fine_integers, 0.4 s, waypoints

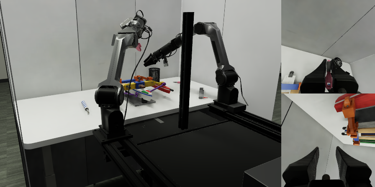R 514 -153 179, 53 64 -56, -84 50 -22, 35. L 518 -72 329, 83 -29 -47, 0 -85 52, 8. Camera -816 626 453, 84 -46 -29, -49 -87 -1
51398,-15344,17863,-11871,18390,3476,3469,51775,-7229,32853,23230,3501,12375,766

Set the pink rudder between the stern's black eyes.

52563,-16330,17390,-10851,18992,3649,3512,58646,-6477,23901,24685,-408,14062,0
